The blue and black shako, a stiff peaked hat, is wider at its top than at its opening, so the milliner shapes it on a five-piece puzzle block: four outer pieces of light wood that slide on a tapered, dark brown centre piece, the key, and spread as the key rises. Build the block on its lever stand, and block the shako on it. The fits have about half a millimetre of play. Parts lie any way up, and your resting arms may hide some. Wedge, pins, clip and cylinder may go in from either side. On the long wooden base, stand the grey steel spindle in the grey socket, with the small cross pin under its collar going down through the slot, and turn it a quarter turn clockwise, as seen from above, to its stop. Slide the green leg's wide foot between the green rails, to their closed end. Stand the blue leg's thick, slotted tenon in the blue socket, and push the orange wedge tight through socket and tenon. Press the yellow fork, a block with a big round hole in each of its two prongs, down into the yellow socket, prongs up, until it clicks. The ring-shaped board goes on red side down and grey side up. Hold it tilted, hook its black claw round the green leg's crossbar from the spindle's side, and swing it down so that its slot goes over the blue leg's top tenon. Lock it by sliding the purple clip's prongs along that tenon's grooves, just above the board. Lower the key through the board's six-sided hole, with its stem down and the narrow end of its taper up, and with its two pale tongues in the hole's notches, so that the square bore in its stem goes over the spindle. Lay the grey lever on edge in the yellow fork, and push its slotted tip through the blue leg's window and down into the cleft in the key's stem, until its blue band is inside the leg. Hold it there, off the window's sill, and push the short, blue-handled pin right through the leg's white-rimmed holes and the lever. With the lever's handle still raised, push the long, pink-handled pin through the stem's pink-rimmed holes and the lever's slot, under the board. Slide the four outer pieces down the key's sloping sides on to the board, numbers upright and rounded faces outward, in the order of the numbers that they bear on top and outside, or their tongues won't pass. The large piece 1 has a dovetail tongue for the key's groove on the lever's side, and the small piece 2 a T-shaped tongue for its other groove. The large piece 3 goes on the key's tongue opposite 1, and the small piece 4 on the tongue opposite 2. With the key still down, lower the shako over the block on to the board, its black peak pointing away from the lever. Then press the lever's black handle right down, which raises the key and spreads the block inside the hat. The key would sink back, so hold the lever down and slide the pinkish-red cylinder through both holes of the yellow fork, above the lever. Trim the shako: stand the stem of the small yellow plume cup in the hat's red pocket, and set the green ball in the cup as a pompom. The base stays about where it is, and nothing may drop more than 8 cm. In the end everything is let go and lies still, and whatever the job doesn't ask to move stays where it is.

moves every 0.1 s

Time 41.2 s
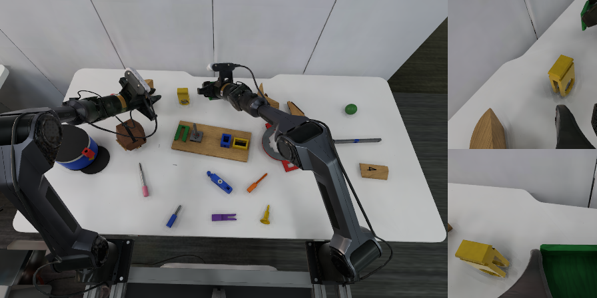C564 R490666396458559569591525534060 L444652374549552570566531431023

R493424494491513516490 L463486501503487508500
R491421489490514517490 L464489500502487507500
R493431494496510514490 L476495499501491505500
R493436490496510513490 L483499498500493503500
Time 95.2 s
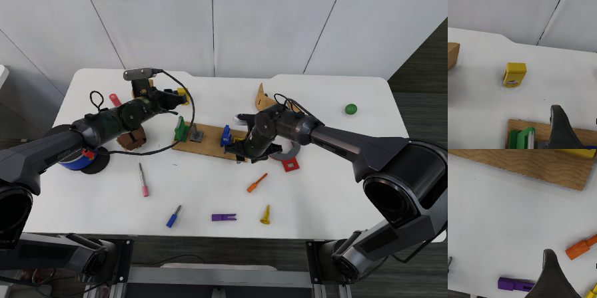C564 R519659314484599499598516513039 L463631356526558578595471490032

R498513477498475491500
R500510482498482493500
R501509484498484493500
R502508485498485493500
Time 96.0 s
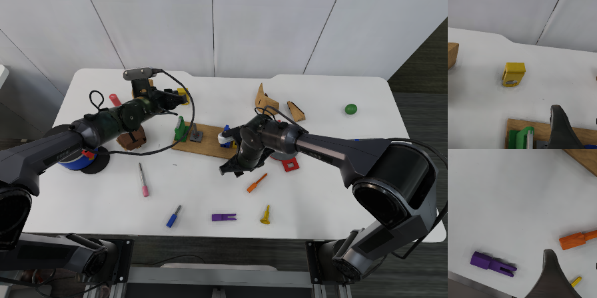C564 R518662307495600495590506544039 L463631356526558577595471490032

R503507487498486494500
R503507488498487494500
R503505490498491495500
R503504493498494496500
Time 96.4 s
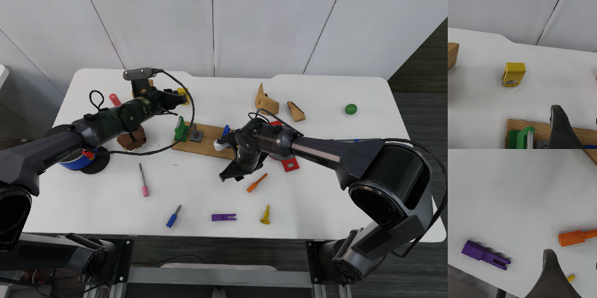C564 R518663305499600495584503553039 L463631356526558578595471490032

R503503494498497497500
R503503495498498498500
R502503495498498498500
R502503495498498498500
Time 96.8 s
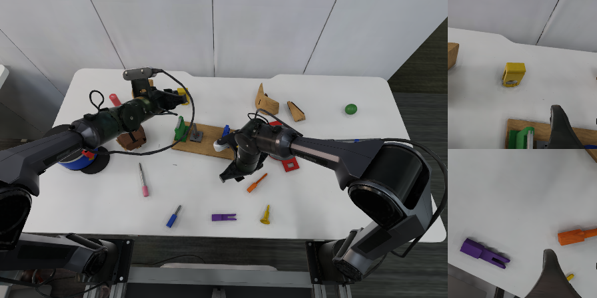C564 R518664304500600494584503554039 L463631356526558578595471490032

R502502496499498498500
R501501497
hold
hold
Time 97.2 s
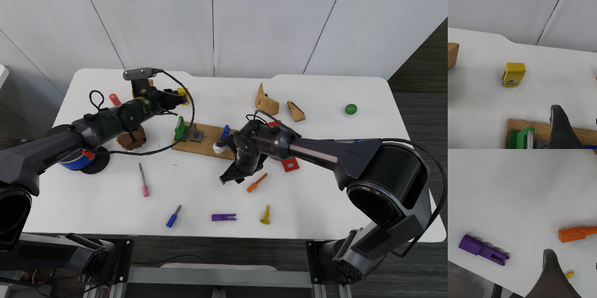C564 R519664303502600493583502556039 L463631356526558578595471490032

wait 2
R501502496500493498500
R501504491499485495500
R501506488499479493500
R501506488500477493500
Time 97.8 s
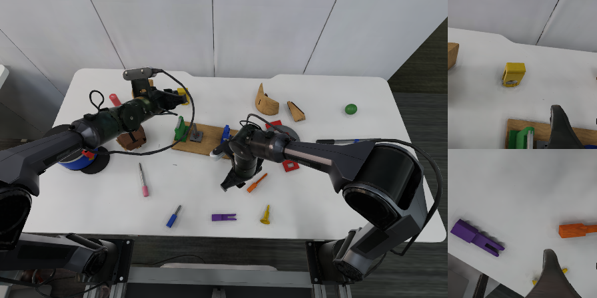C564 R519666300508599493573499568039 L463631356526558578595471490032

R501505490500477493500
R502504491500477493500
R503504492500476493500
R503503492500476493500
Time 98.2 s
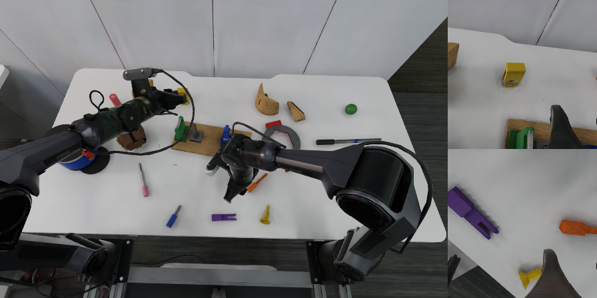C564 R520667297517598497552494585039 L463631356526558578595471490032

R503503493500476493500
R503503494500477493500
R503503495500477493500
R503503495499477493500
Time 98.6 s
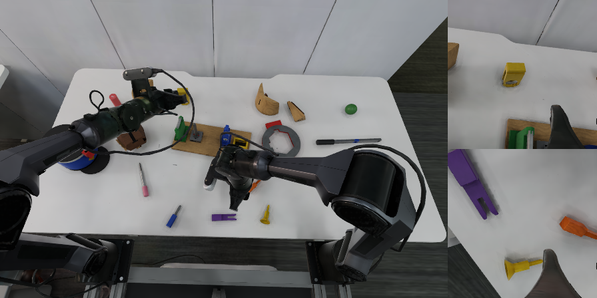C564 R521668295525597502527491596039 L463631356526558578595471490032

R503502496499477493500
R503502497499477493500
R503502498500477492500
R503502499500477492500
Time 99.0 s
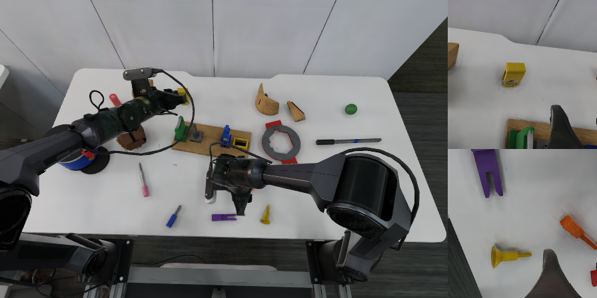C564 R521669294531595508500491600039 L463631356526558578595471490032

R503501500500477492500
R503501501500477492500
R503501501500476492500
R503501502499476492500
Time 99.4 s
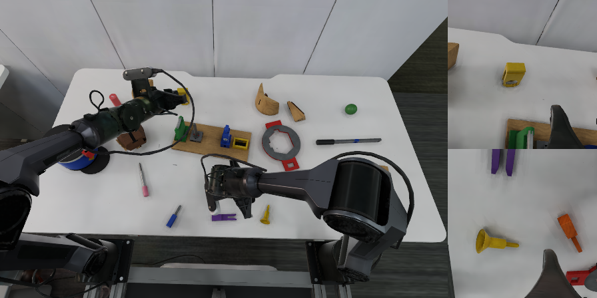C564 R522669294535592517472493596039 L463631356526558578595471490032

R503502503499477492500
R502502504499477492500
R502503505500479492500
R502503506500480493500
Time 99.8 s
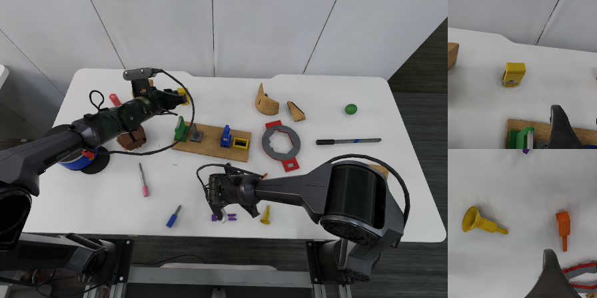C564 R523670295538589525449498586039 L463631356526558578595471490032

R501504506500482494500
R500505506500485496500
R500506506500489497500
R500507506500492499500
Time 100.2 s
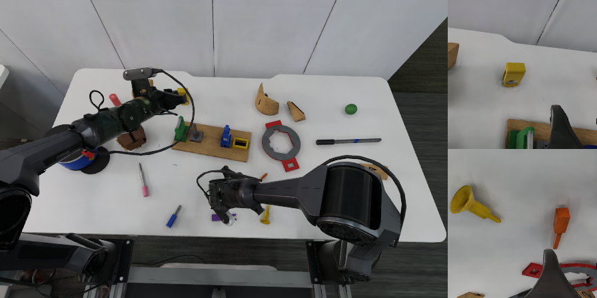C564 R524671297539586531436501577039 L463631356526558578595471490032

R500505505499495500500
R499503503
R499502503
R499502502
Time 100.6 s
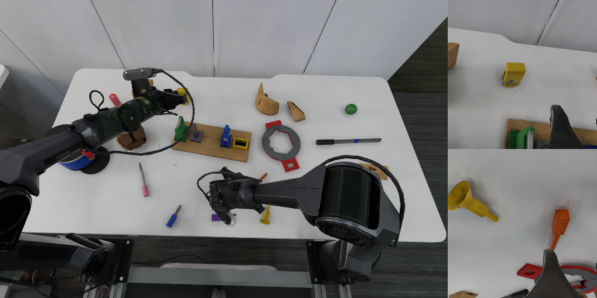C564 R524672297539586532433502574039 L463631356526558578595471490032

R499501502
R499501502
R500501502
hold
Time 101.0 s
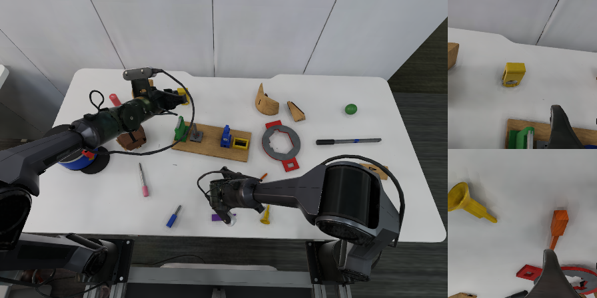C564 R524672298538587532433502574039 L463631356526558578595471490032

hold
hold
hold
R504508503
R508517507501500499500
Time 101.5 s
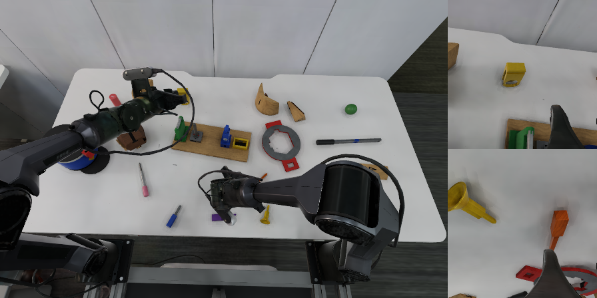C564 R525673298538587532433502574039 L463631356526558578595471490032

R511523510
R511523511
R507516508
R505514507
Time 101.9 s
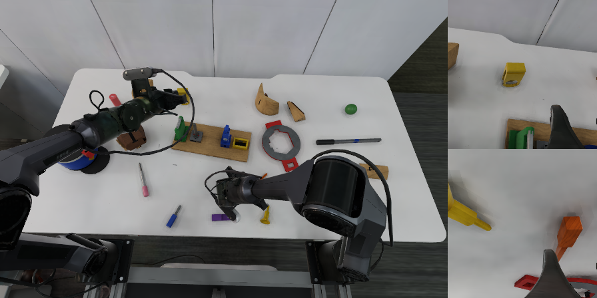C564 R528680301539586533432503573039 L463631356526558578595471490032

R504513506
R505513505
R503508503
R503507503
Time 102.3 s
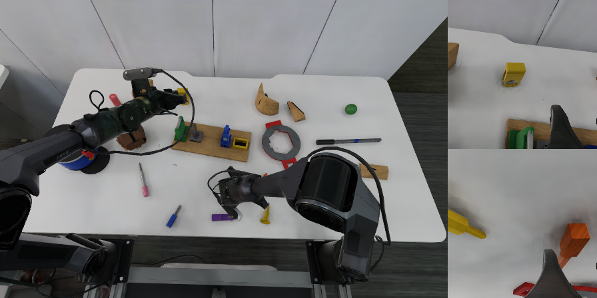C564 R530684303538586533432502573039 L463631356526558578595471490032

R503506503
R504508503
R502506502
R502506502
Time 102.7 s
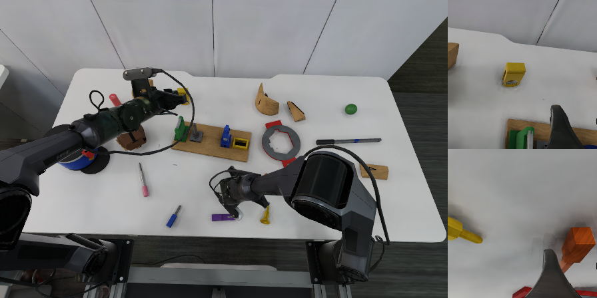C564 R530686304538586533432502573039 L463631356526558578595471490032

R503506502
R503505502
R502503501
hold
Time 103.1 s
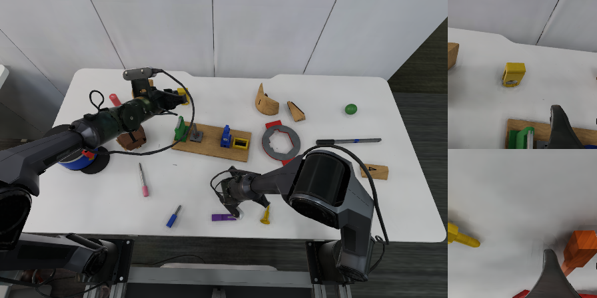C564 R531687304538586533432502573039 L463631356526558578595471490032

R500501500501502501462
R500501500501502501462
R501501500500502500477
R500501500500501500486
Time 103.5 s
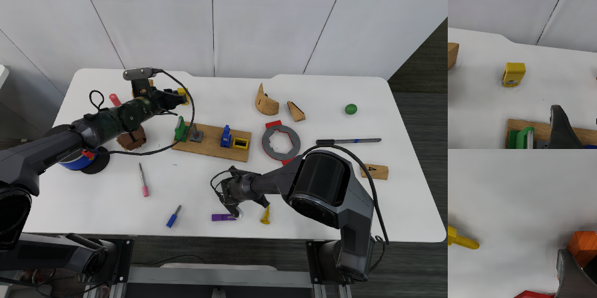C564 R531687305538586533433501574015 L463631356526558578595471490032

R500500500500500500486
R500500500500500500486
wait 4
R500493500
R500487499
R497474500500498500490
R495462501500496500490
R485457504500488500490
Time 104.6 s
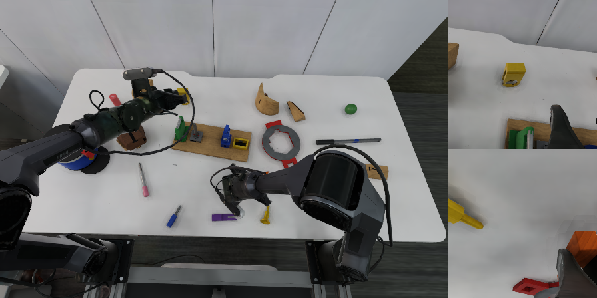C564 R531682305538587533432502574015 L463631356526558578595471490032

R475456506500482500490
R464463509501478499490
R459470510502478499490
R463477509503482499490
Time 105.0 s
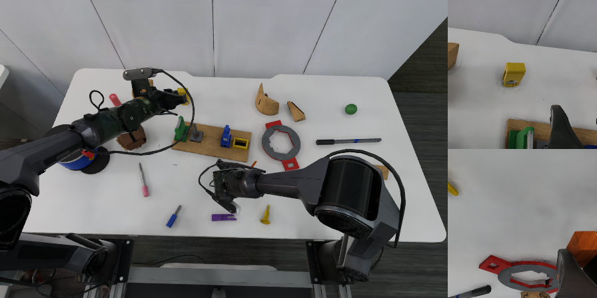C564 R520671308529587540418501557015 L463631356526558578595471490032

R465491513504483498490
R466504517505484497490
R465511520506483497490
R472508514505487499490
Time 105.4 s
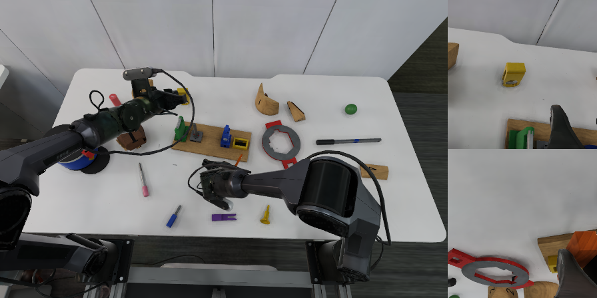C564 R511674313526584548410503543015 L463631356526558578595471490032

R476509513504487500490
R480511513504487500490
R481512513503487499490
R483509512503489500490
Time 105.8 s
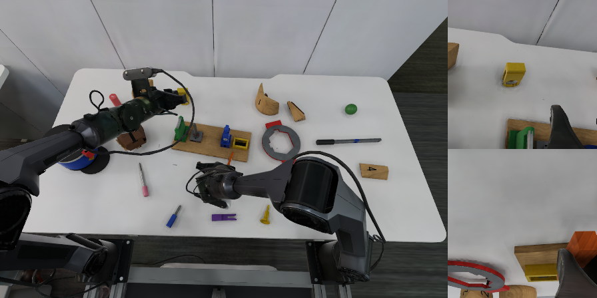C564 R506679316521582553405503532015 L463631356526558578595471490032

R486507511502490500490
R489505509502491500490
R491504509502492500490
R492503507501493500490
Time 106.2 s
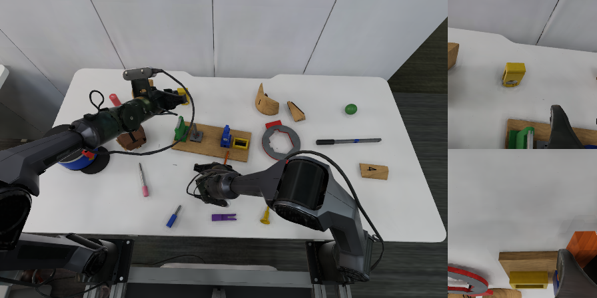C564 R504683319517582555403504524015 L463631356526558578595471490032

R493502506501494500490
R494502507501494500490
R494501508501493500490
R495499507501494500490
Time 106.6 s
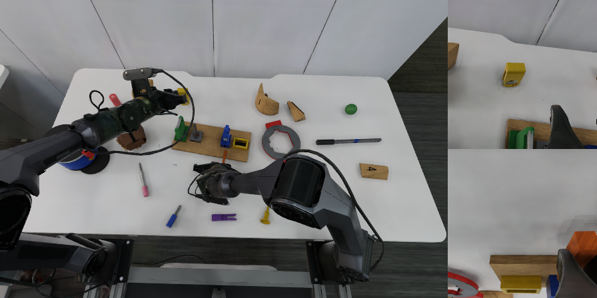C564 R503684320514582556402504519015 L463631356526558578595471490032

R496498505501496500490
R497497503501497500490
R498497502
R497497501
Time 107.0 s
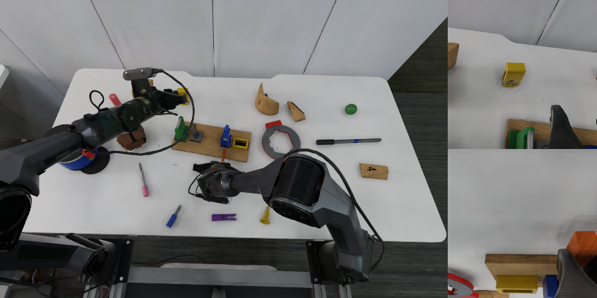C564 R502685321513581557401504517015 L463631356526558578595471490032

R498497501
R498497500
R499498500
R499498500
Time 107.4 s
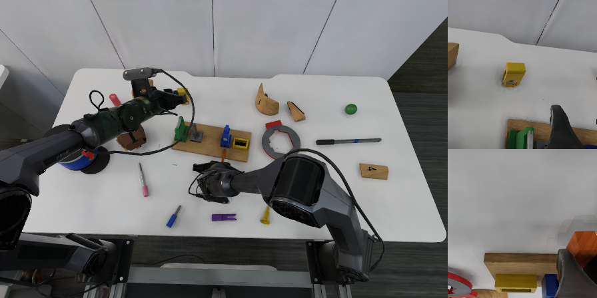C564 R502684321512581557401504516015 L463631356526558578595471490032

R499498501
R499498500
R499498500
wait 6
L503504500497502500500
L506508501493504500500
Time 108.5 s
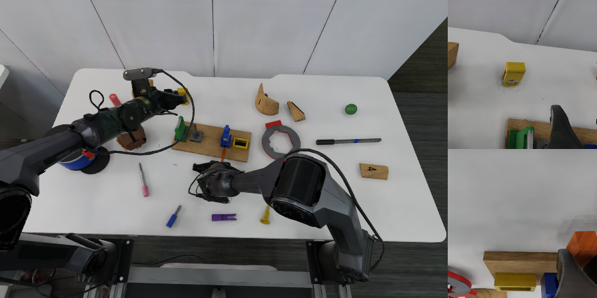C564 R502684321512581557401504516015 L464631356527558577595470490032

L513507502490509498500
L519506502488514496500
L528506499487518493500
L534506496488519491500
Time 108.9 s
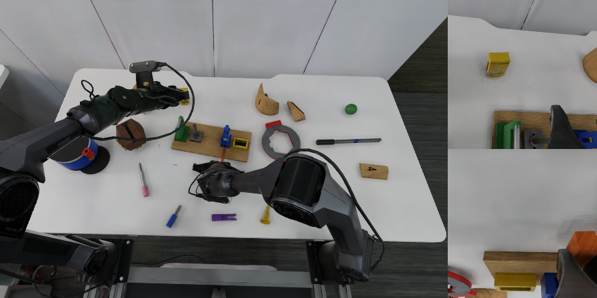C564 R502684321512581557401504516015 L469632357539565565592464481032

L538515491487519491500
L539523487487519490500
L528519490490513493500
L527520488491511493500
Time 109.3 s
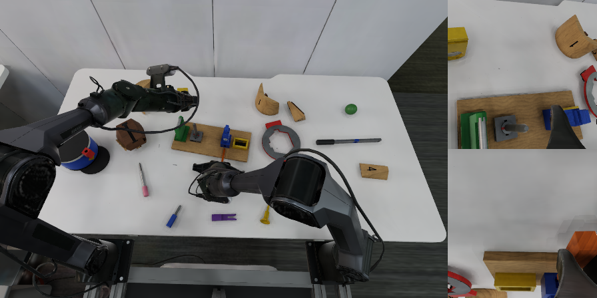C564 R502684321512581557401504516015 L478637354554568549584454472032

L528522486490511493500
L528522486490511493500
L528523484490511493500
L527521485491509493500
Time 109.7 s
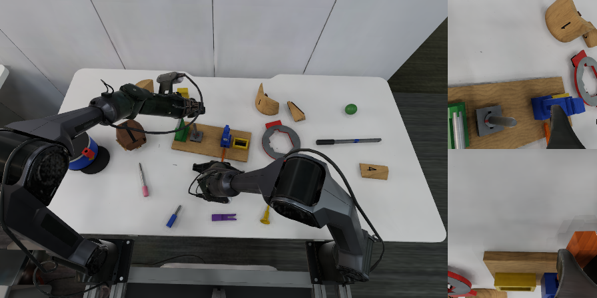C564 R502684321512581557401504516015 L483643351561569540579447470032

L525518485493508494500
L520513488494507495500
L517511490495506495500
L516510490495506495500
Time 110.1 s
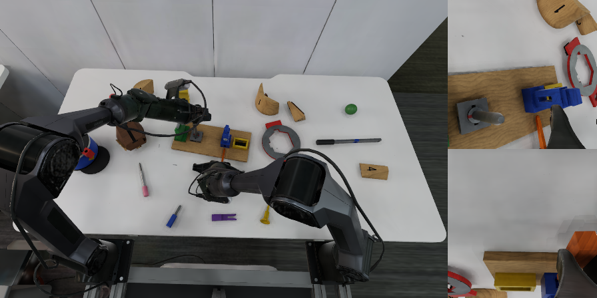C564 R502684321512581557401504516015 L488648348566568532575442470032

L515509491496505496500
L515508492497505496500
L514507492497505496500
L512506493497504496500
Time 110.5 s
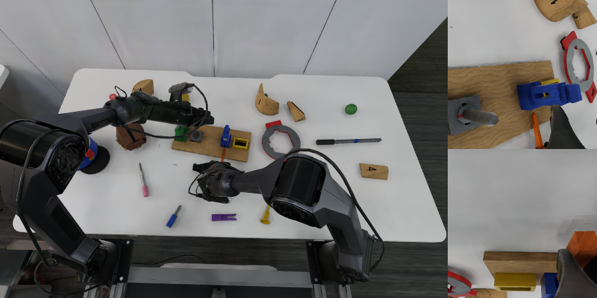C564 R502684321512581557401504516015 L491651346569567528573438470032

L513504493497505496500
L515502493498505495500
L513501494498505496500
L511501495499504496500
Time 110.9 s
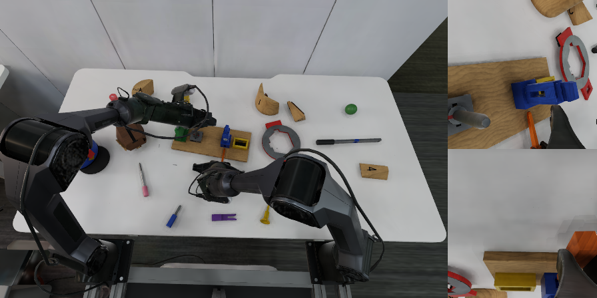C564 R502684321512581557401504516015 L493651345571566525570436469032

L509500496499503497500
L508501496499503498500
L507501496499503498500
L507501496499502498500
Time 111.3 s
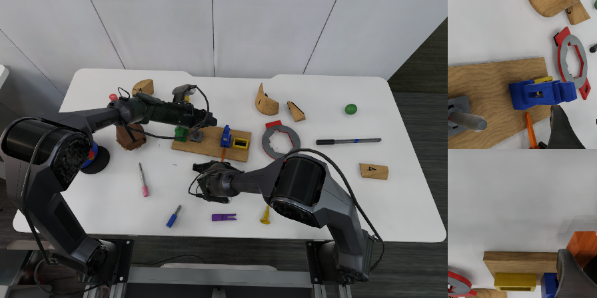C564 R502684321512581557401504516015 L493652345572565524569435469032

L506501496
L504500498
L502500499
hold
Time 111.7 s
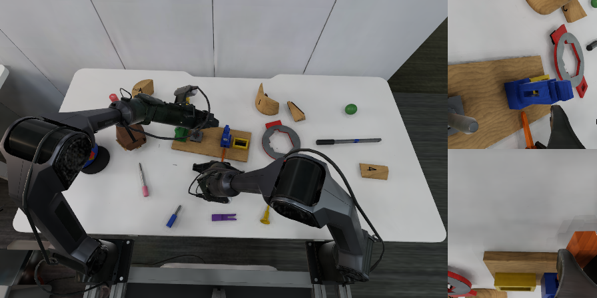C564 R502684321512581557401504516015 L495652344573565523568434468032

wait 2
R500499503501501500490
R499498505502502501490
R499498506502502501490
R499498506503502501490
R500498505
R501499504
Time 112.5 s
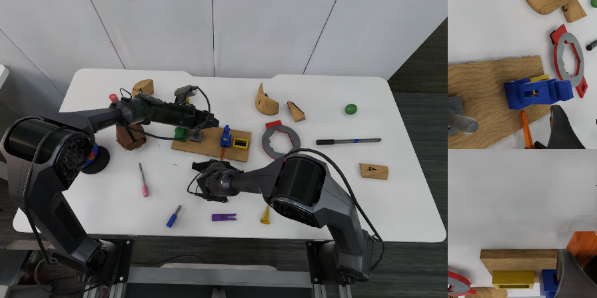C564 R501683322511581558401502517015 L495652344573565523568434468032

R501500503
R501500503
R501500503
R501501502
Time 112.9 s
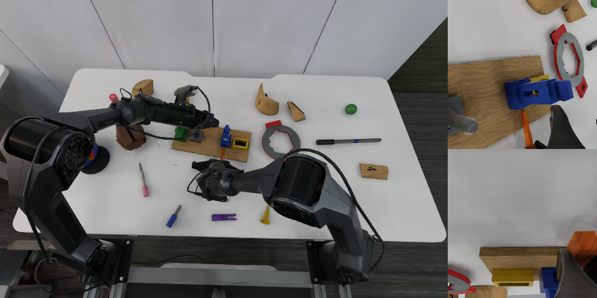C564 R501683323511580559402501517015 L495652344573565523568434468032

R501501501
R501502500
hold
hold
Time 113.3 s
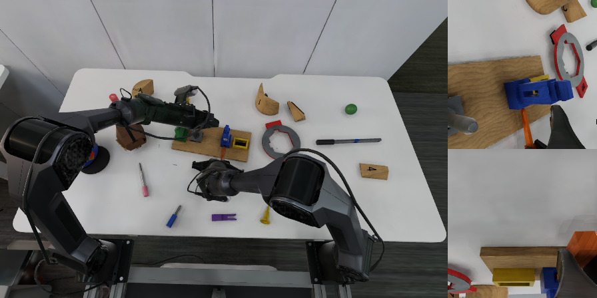C564 R502683323512580559402502517015 L495652344573565523568434468032

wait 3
R500501500
R501501500
R501501501
R501500502
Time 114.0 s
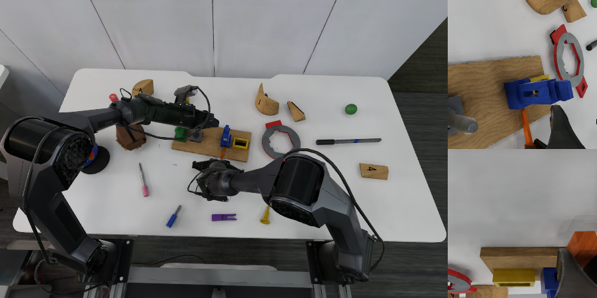C564 R502683323512580559402502518015 L495652344573565523568434468032

R501500502
R500501503
R500500503
R500500504
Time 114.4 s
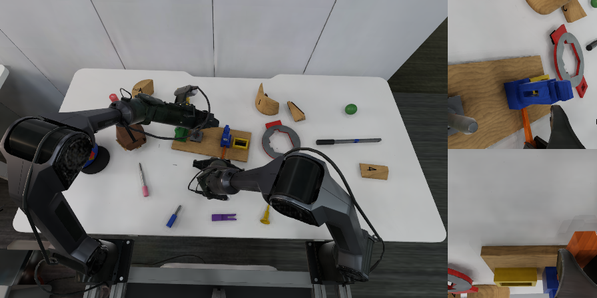C564 R502683324513579559402502519015 L495652344573565523568434468032

R500500504
R500500504
R500501503
hold
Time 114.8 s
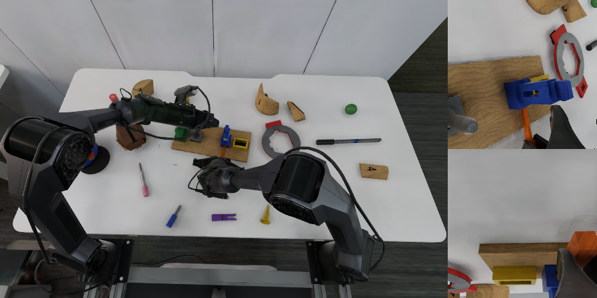C564 R502683325512579560402501519015 L495652344573565523568434468032

hold
hold
hold
hold
hold
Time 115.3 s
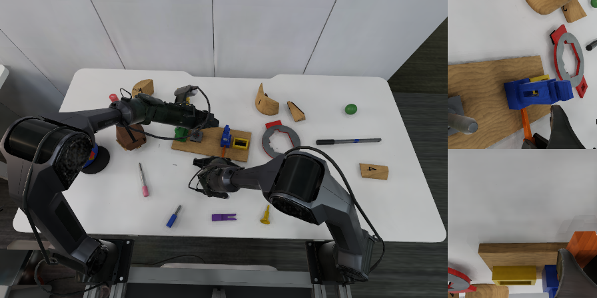C564 R502683326512580559402502518015 L495652344573565523568434468032

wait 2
R500500501
R500500502
R500500503
R500499504
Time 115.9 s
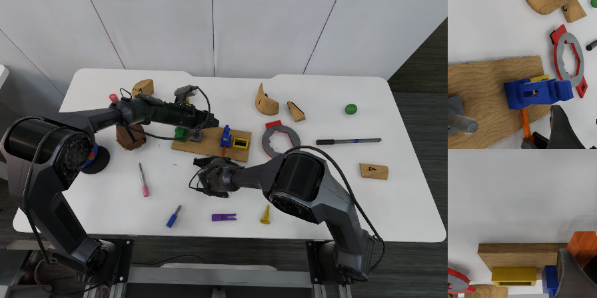C564 R502684326512580559402502518015 L495652344573565523568434468032

R500499504
R500499505
R501499507
R501499510
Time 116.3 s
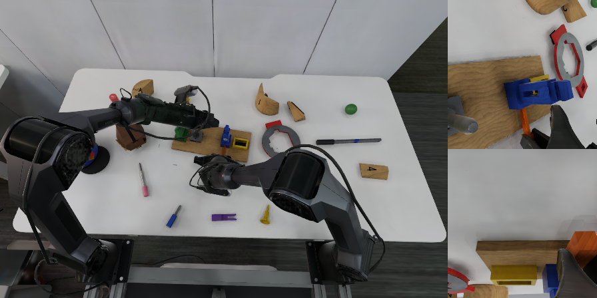C564 R503684328512580559402502518015 L495652344573565523568434468032

R502499512
R502498513
R502498514
R503498514
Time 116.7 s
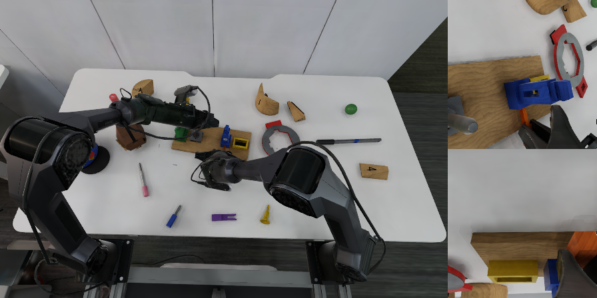C564 R504683332512580559402502518015 L495652344573565523568434468032

R502499509
R501499508
R501499508
R501499509
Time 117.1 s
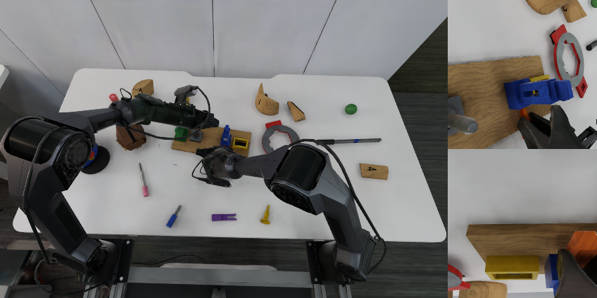C564 R504683335512580559402502518015 L495652344573565523568434468032

R502499509
R501499509
R501499509
R501499509
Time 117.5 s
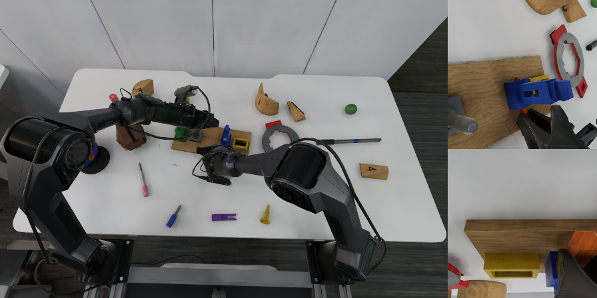C564 R504683336512580559402502518015 L495652344573565523568434468032

R501499508
R501499508
R501499508
R501499508
R501499508
R501499508
R501499508
R501499508
R501499508
R501499508
R501499508
R501499508
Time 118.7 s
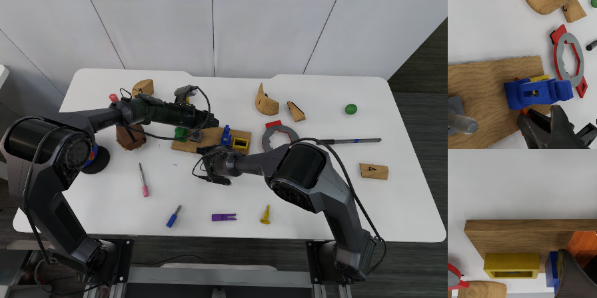C564 R504683336512580558402502518015 L495652344573565523568434468032

R501499508
R501499508
R500499505
R499500502
R499500500
R499500500500500500514
R499500501500500500512
R499500501500500500509
R498499499
